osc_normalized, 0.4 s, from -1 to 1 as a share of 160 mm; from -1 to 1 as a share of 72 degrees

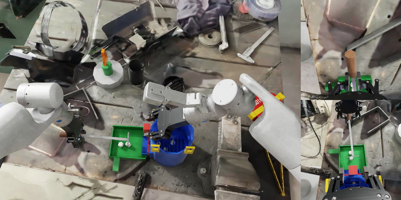R 447 131 186, -7 70 -71, 99 10 0, 41. L 424 347 84, 1 -13 -99, 100 10 0, 15. Camera 169 87 879, 46 7 -89, 16 -99 0

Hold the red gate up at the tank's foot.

[-0.002, 0.041, -0.054, 0.000, 0.000, 0.000, -0.12, 0.000, 0.000, 0.000, 0.000, 0.000, 0.000, 1.00]
